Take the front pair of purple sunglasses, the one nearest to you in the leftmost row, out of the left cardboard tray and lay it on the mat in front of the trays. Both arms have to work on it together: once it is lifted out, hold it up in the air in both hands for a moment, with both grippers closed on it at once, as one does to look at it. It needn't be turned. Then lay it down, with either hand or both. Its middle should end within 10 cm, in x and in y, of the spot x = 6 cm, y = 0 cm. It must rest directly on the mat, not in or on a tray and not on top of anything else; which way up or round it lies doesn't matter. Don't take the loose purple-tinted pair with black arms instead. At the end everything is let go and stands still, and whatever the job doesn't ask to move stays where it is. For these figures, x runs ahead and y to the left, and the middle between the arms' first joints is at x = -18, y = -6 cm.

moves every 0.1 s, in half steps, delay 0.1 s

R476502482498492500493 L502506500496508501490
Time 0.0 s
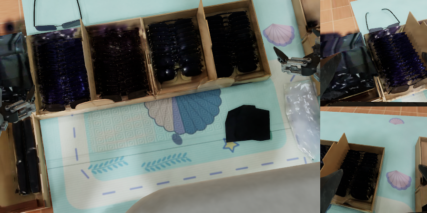C578 R573742349464556574590501543102e622676207 L413744320507558581599502490101e430684173

R451502462496484497493 L506512501493516503490
R436502452494480497495 L502514502492520503492
R458502470496486499500 L502512500494512501500
R460502470496486499492 L500514502496512501489
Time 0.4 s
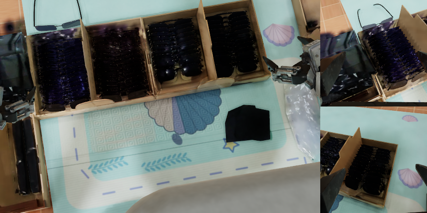C578 R565743342458559569586501552096e624674207 L414746320515562577598502479092e423682176

R449504460494480497492 L510524499492518503490
R436504452492476497495 L504526503489522504493
R458502470496484497500 L504516503494516501500
R456500469496484499493 L500518502493514503489
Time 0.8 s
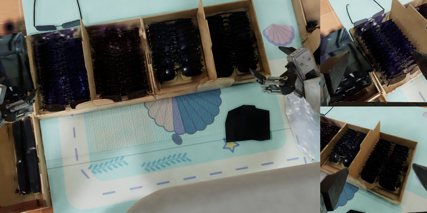C578 R556744335451562561578501562089e627672209 L416750321523566571594502467083e416680180

R447502460494480497493 L508524499492518503489
R438502454494478497494 L506524501492522503492
R456500469496484499500 L502518500493514503500
R456502469496484499492e516492527 L500518500493514503489
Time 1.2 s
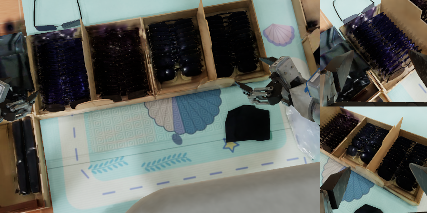C578 R546744328445565552570503571082e629670212 L417754321531570565590502456073e409678186

R447506462494480497493e519492533 L508522499492520503489
R438504454494478497495 L504524503491522505492
R456500471496484499500 L504516503493514503500
R456502469496482499492 L504520499492516503489
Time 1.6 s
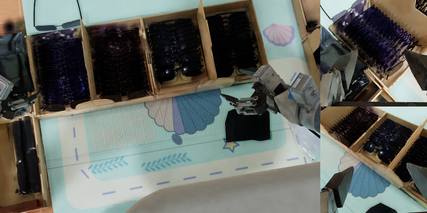C578 R536745320440568542560505580075e632670217 L419757321537574556583501444062e404677193

R449508462494476497493 L508526497490524502489
R447506462494478497495 L504524501492522503492
R447506464492474497491e510504558 L504528501489524504487
R442508457490468497492e508506572 L508536497487530506489
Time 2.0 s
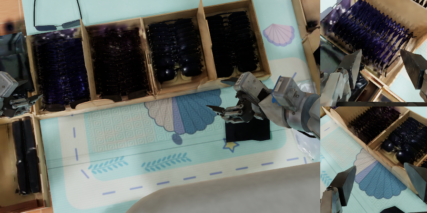C578 R526747313435570529548507588068e632671224 L421762320544578545573498432051e400676201

R465506475496478497495 L502522502492520503492
R467508477494478497492 L502524500492520503487
R460514468491470495492 L507534495487530506489
R456510471493466495488 L510532498485534506482
